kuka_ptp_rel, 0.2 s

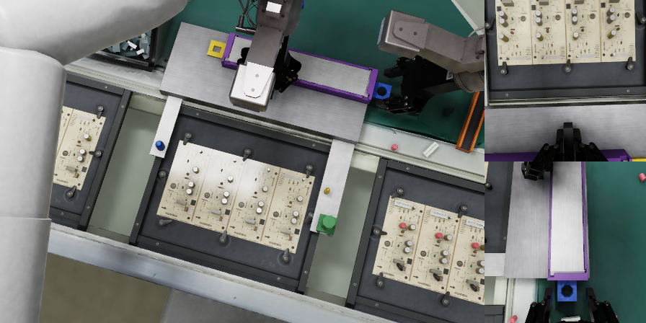R joints 68 37 -81 -74 24 24 60, 480 -75 41, 0 51 -86, 100 0 0, 43. L joints -97 10 131 -55 -24 -58 -69, 425 106 45, -34 0 -94, 0 100 0, 12. Camera 141 45 854, 20 8 -98, 27 -96 -2

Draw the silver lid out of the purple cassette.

R: PTP_REL {A1 -0.25, A2 -0.02, A3 -0.05, A4 -0.14, A5 -0.10, A6 0.08, A7 -0.42}
R: GRIP(24.5)
L: GRIP(0.0)
